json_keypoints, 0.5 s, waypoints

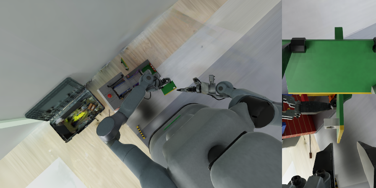R 175 -201 195, 58 63 -52, -27 -45 -85, 25. L 265 -166 160, -33 -42 -85, -14 -87 48, 86. Camera 294 68 1283, 4 -4 -100, -68 -74 0
{"right": {"points": [105.5, -276.6, 257.1, 181.0, -190.9, 214.0, 168.7, -211.2, 175.6]}, "left": {"points": [304.3, -116.3, 261.6, 257.4, -212.2, 185.5, 272.0, -120.6, 134.6]}}

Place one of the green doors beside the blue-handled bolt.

{"right": {"points": [143.5, -227.5, 222.0, 222.2, -144.2, 179.6, 207.4, -163.1, 140.1]}, "left": {"points": [304.5, -116.2, 261.5, 260.4, -194.4, 175.6, 269.2, -138.5, 144.5]}}
